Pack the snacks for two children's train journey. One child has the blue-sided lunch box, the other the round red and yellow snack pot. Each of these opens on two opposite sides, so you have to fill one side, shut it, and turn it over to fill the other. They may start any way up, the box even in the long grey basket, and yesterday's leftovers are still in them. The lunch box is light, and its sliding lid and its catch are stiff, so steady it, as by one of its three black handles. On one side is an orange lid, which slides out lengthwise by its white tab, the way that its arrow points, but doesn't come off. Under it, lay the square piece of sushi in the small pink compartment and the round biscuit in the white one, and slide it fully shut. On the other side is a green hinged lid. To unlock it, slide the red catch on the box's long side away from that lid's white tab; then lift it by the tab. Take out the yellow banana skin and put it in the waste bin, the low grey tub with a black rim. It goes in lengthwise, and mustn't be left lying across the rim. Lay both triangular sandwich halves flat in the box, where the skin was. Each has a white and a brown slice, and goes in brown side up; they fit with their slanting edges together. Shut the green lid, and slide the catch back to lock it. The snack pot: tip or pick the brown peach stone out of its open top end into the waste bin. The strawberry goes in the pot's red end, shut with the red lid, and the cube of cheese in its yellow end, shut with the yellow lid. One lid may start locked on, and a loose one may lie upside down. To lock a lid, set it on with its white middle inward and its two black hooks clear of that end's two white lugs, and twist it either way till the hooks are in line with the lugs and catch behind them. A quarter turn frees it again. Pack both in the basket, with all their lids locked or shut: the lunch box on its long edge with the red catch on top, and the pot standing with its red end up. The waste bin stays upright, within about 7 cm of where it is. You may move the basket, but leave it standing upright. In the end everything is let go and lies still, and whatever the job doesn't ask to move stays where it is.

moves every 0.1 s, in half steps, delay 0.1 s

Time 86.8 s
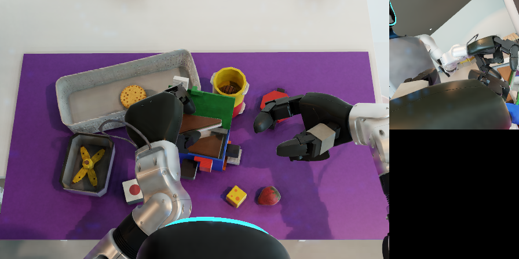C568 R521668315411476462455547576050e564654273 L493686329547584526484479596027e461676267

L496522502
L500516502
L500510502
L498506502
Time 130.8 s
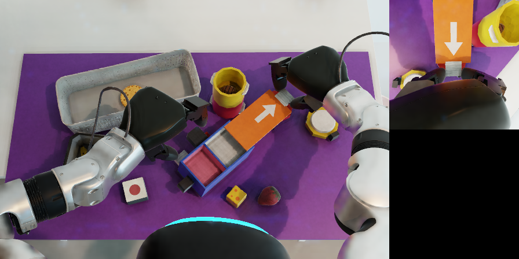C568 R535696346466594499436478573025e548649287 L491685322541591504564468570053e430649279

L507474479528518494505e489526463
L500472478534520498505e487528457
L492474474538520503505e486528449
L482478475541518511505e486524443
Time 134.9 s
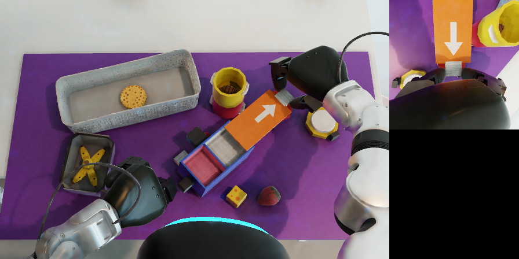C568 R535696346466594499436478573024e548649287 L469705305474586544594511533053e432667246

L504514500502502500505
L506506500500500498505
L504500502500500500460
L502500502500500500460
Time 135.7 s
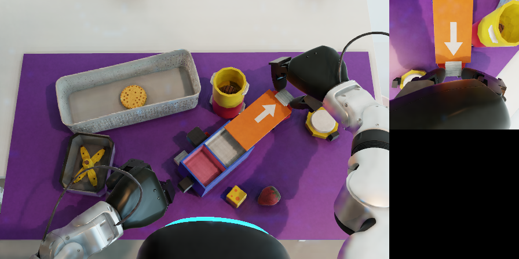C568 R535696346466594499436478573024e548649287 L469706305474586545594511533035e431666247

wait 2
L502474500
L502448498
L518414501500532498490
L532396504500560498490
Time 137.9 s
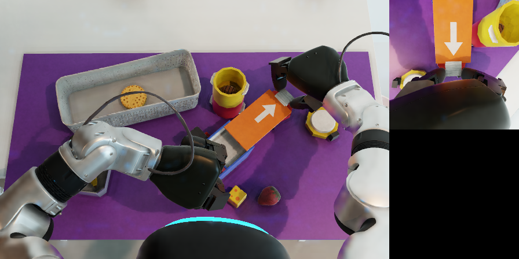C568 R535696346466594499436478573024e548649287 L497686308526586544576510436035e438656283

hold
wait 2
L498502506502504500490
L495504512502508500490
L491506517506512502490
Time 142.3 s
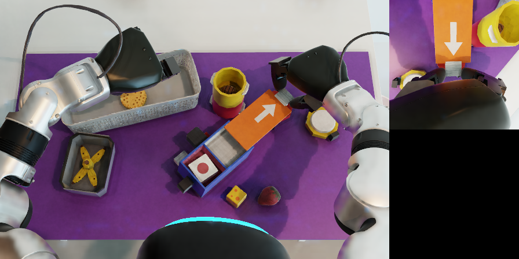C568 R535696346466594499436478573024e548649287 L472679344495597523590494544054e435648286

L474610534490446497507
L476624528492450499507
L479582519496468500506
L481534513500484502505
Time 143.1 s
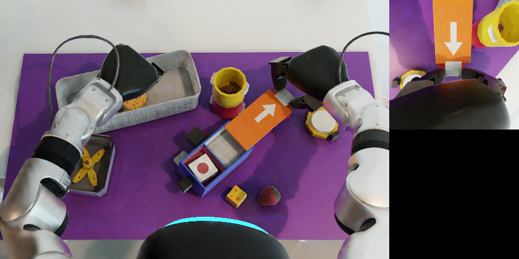C568 R535696346466594499436478573024e548649287 L468699348492599514572496569056e442656286

L496494504502500502505
L498496502502500502505
L498496502502500502505
L500498502502500500505
L498500500500500500505
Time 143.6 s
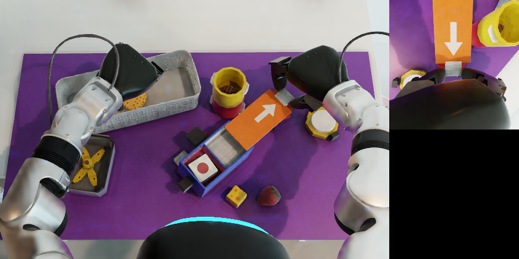C568 R535696346466594499436478573024e548649287 L468699348492598515572496569057e443656286

L500500500500500500505
L500500500500500500505
L496528502
L494558506
L494558504
L492542499
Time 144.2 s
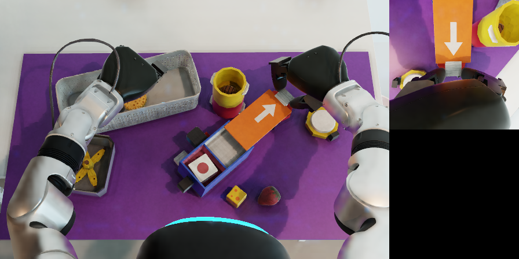C568 R535696346466594499436478573024e548649287 L468705350492598516572495569057e445657287

L494518496
L502510498
L504506498498502500460
L504506496498502500460
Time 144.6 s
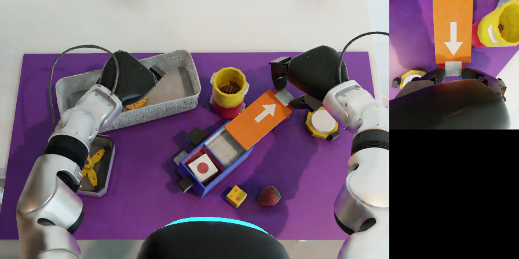C568 R535696346466594499436478573024e548649287 L467707350492598516572495569051e447657288

L504506496498502500460
L504504496498502500460
L504506496498500500460
L504504496498500500460
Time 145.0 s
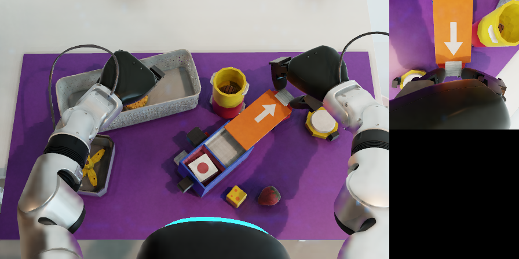C568 R535696346466594499436478573024e548649287 L467707350492598516572495569046e448657289

L502504496
L502504496
L500480496
L500458496
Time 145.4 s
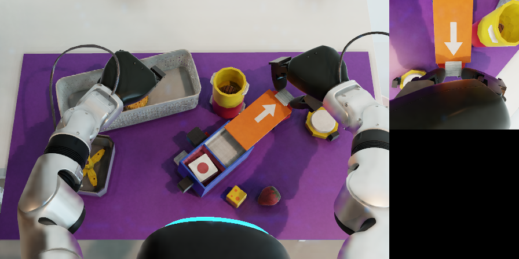C568 R535696346466594499436478573024e548649287 L467707350491598515572496569046e447656288

L506416496500504498490
L516378501506506496490
L531376488506512496490
L550392474506516494490
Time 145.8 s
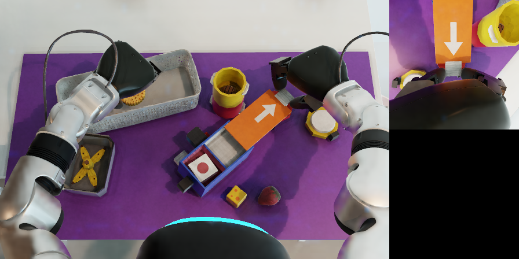C568 R535696346466594499436478573024e548649287 L468695347489598514575499566046e441655286

L571426457504520494490
L584448446506522494490
L596468437506524494490
L604476433506526496490
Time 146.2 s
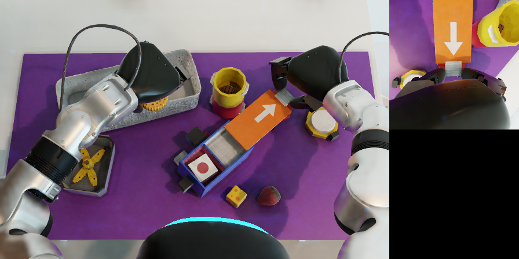C568 R535696346466594499436478573024e548649287 L480685338492599514583498555045e438655284

L603486431506526498490
L601490431506526500490
L592510437506524500490
L582530444506520500490
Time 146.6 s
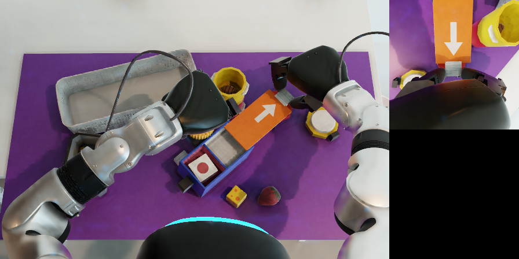C568 R535696346466594499436478573024e548649287 L501684323497599516593497537045e444660284

L548524469504510500490
L519508491506504498490
L500496506
L499492508
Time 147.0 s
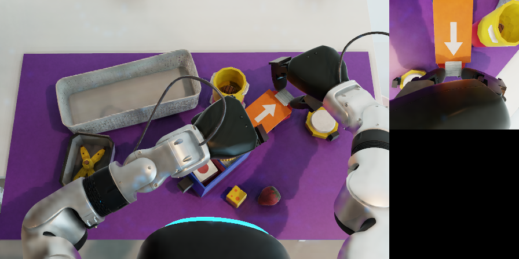C568 R535696346466594499436478573024e548649287 L507688319498598517595497532045e448663284

L499492508
L498494506
L498494506
L498494506
L500494504
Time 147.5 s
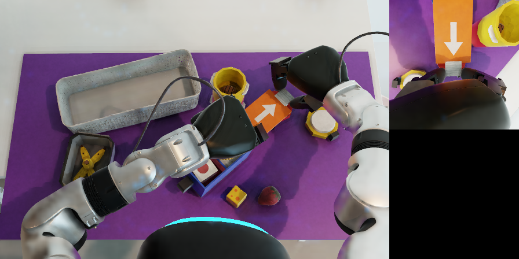C568 R535696346466594499436478573024e548649287 L507688319498598519594496533045e448663283

hold
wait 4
L504502504500500502490
L509502507
L511506511
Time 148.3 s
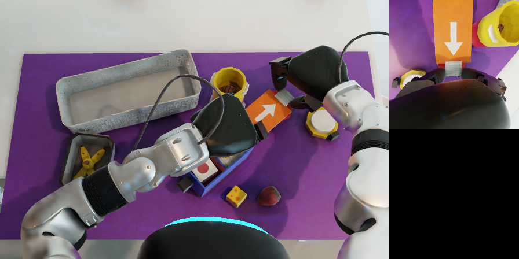C568 R535696346466594499436478573024e548649287 L507687320499598519594495533045e448663284

L511510511498500504490
L506508506
L502506502
L502518498
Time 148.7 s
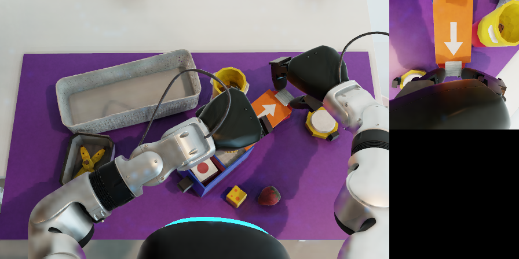C568 R535696346466594499436478573024e548649287 L509687322498598519594496534045e450662285

L502528498
L502530498
L502524496
L502514496
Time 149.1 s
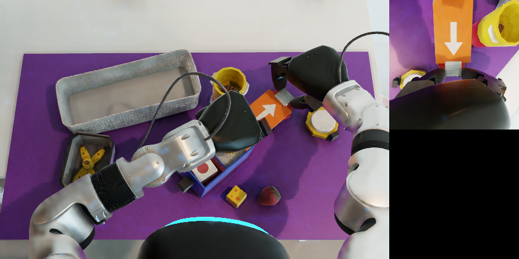C568 R535696346466594499436478573024e548649287 L509690322497598520594496534045e450663285

L500512494
L500512494496500502524
L500512494496500502524
L500512494498500502520
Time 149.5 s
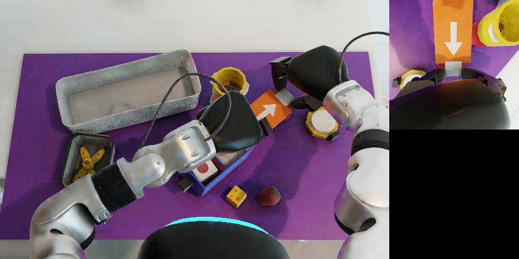C568 R535696346467594499436478574024e548649287 L509691322497598519594496534050e451663284

L500506496500502500513
L500504498500502500509
L498504498498500502508
L498504498498500502507
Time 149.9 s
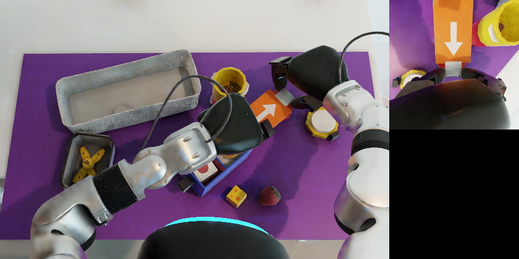C568 R535696346467594499436478574024e548649287 L509691322498598520594495533057e451663284

L498502498498500502506
L498502498498500502506
L498502498498500502506
L498502500500500500505
L498502500500500500505
L498502500500500500506
L498476494500500500506
L499452490500500502505
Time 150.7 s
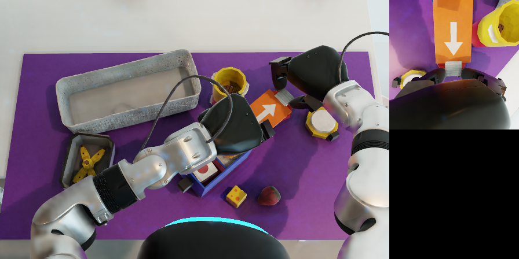C568 R535696346466594499436478573024e548649287 L509692322497598519594497533058e450663284

L484426499495488486500
L475410514492478470500
L446440532485464455493
L435472539482458447493
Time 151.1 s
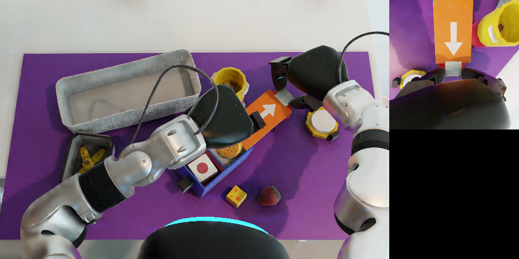C568 R535696346466594499436478573024e548649287 L504683321500599513591495541059e447662283

L439522540480454441489
L455552539482452441490
L476540528489468461493
L491508521501484480500
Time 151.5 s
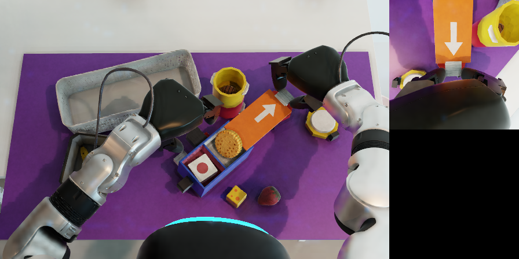C568 R535696346466594499436478573024e548649287 L493692326529596501570478568050e441666275

L503486514505496492500
L505486510506498494500
L505486508506500494500
L505486508506500494500
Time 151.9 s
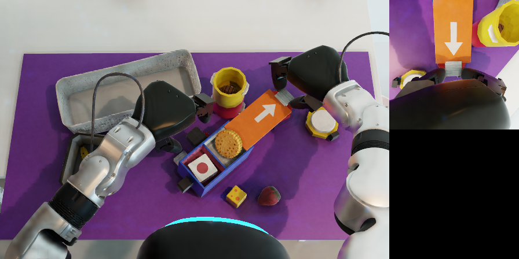C568 R535696346466594499436478573024e548649287 L493692327530595502569477568050e441667274

L504488506504500496500
L502492504
L502496502
hold
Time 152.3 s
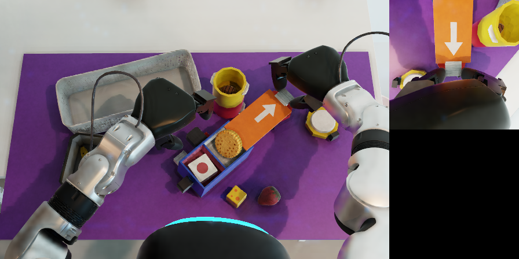C568 R535696346466594499436478573024e548649287 L493690328532595503569474568050e442667274

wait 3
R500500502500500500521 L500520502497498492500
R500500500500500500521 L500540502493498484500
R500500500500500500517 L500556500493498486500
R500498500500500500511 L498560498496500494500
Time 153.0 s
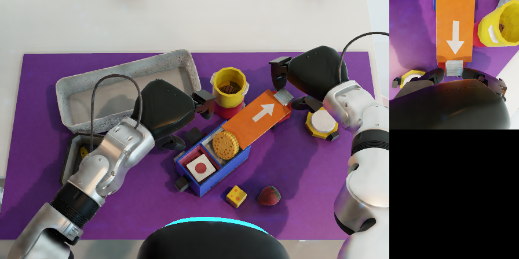C568 R535696346466594499436478574030e548649287 L494693328538592503566471569050e442667274

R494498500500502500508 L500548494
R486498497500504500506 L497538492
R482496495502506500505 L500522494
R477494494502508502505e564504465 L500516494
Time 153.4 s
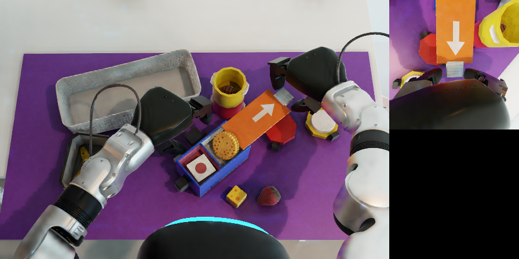C568 R535698346467595498437480575034e549649286 L493700329541591502565469570050e444668274

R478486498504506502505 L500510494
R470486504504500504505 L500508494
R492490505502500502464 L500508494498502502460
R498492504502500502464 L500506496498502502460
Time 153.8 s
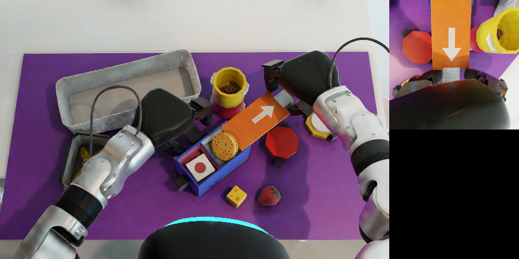C568 R532697345468595500438479576027e555650283 L494700328540592502565470569040e444669274

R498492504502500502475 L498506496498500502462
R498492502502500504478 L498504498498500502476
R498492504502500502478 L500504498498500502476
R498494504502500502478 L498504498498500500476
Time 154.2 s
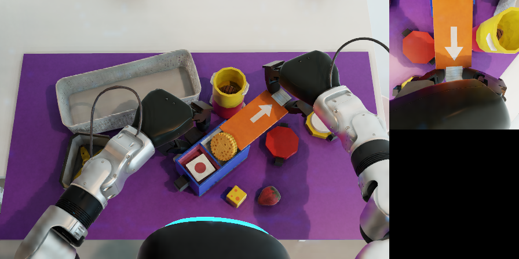C568 R532697345468595499438479576026e555650283 L494701328540592502566470569028e444669274

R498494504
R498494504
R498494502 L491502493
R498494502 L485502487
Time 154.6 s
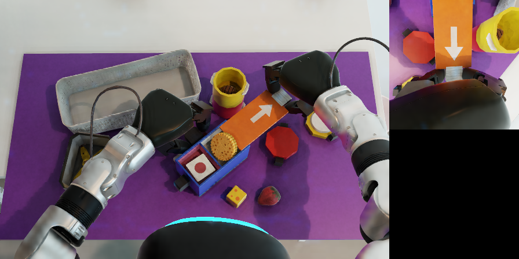C568 R532697345467595499438479576026e555650283 L494700328540592502566470569028e444669273

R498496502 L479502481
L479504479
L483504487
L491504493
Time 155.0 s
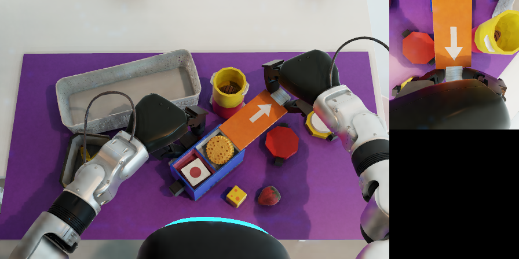C568 R532696345467594500438478575026e556650283 L491700326540592503566469569028e441668271

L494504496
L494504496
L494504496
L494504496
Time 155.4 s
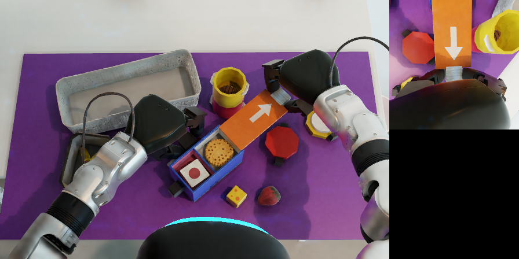C568 R532696345467594500438478576026e556650283 L491700326540591503566469569028e441668271

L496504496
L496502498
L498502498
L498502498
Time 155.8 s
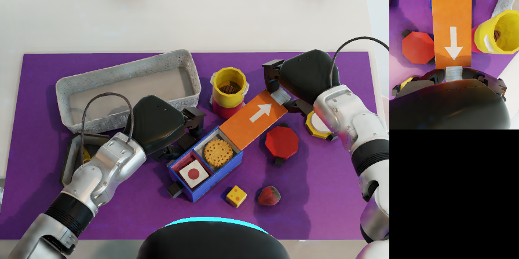C568 R532696345467594500438478575026e556650283 L491700325541591502566469569028e441668271

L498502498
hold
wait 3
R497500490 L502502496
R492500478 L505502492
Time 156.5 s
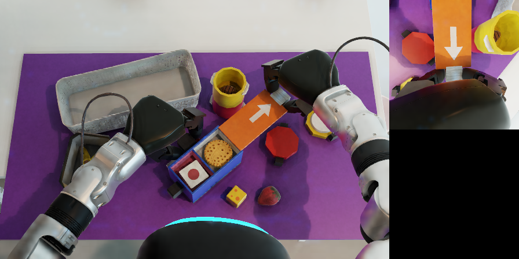C568 R532696345467594500438478576026e557650282 L491700325541591502566469569028e441669270

R488500471 L509502487
R482500465 L511502487
R465502460 L509502491
R453502455 L508502497
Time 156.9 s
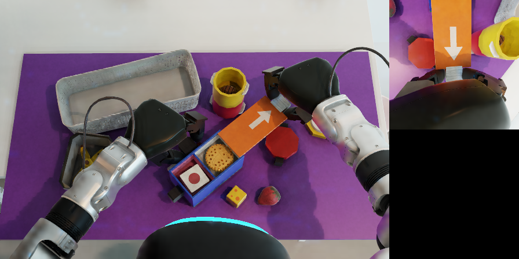C568 R531696341467595502440478577026e560650279 L491700323541591501566470569028e441669269

R443502452 L506502500
R442500450 L506502500
R442500450 L506502500
R442500450500494498490 L506502500
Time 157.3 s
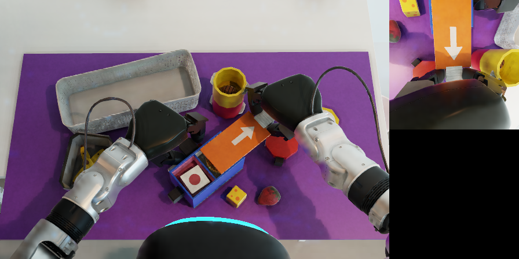C568 R523696333466594501441478577026e563652276 L491700323540591501566470569028e441669269

R451498459502494498490 L506502500
R459498465502492498490 L504502500
R466500472502492500490 L504502500
R468500474500492500490 L504502502
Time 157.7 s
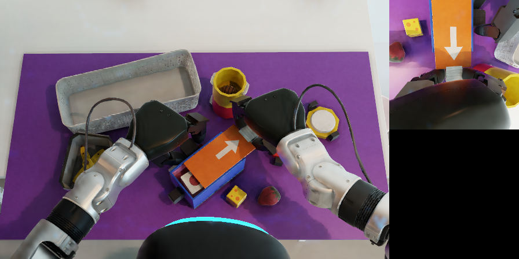C568 R517696328467594502441478578026e563653275 L492700323541591501566470569028e441669269

R473500480500492500490 L502502502
R481500485500494500490 L502502502
R485500489500492500490 L504502502
R485500489500492500490 L504502502
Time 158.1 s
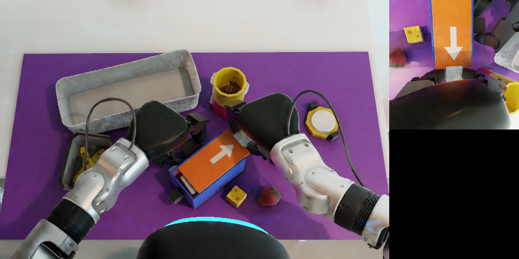C568 R515696326467595501441478578026e562654274 L492700323541591501566470569028e441669269

R487500489500492500490 L502502502
R487500491500492500490 L502502502
R489500493500494502490 L502502502
R492500495 L502502502
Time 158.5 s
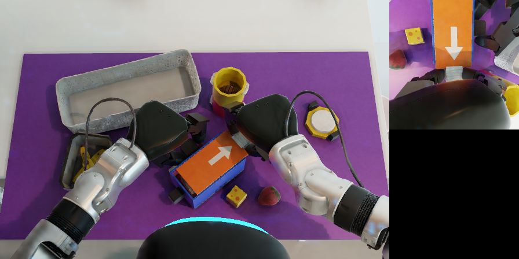C568 R514696325468595501439478576026e562654274 L492700323541591501566470569028e441669269

R496500496 L502502502
L502502502
L502502502
L502502502
